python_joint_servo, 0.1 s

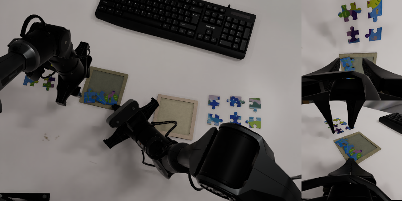R joints 65 129 -48 26 -46 -8, 270 95 14, 62 61 -50, 70 -72 0, 0. L joints -18 111 -66 -5 50 -90, 325 191 44, -3 -5 -100, 96 -26 -1, 52. Camera 7 -9 852, 33 2 -94, 3 -100 -1
right.servo_j([1.127, 2.243, -0.835, 0.448, -0.800, -0.147])
right.gripper.move(0.000)
left.servo_j([-0.311, 1.942, -1.150, -0.080, 0.871, -1.568])
left.gripper.move(0.052)

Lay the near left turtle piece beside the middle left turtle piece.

left.servo_j([-0.370, 1.938, -1.128, -0.052, 0.869, -1.598])
